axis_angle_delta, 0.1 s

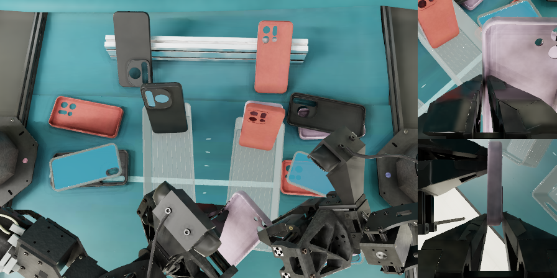R -135 -104 273, 1 70 -71, 50 -62 -61, 12. L -110 -35 235, 51 -61 -61, -72 -69 9, 2. Camera -158 -31 790, 28 3 -96, 4 -100 -2

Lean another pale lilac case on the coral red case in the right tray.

right position: 0.2 0.1 -0.5; rotation: -0.46 -0.89 0.03 1.5; gripper: 0.0
left position: 0.0 0.0 0.3; rotation: -1.00 0.04 -0.07 0.6; gripper: 2.9
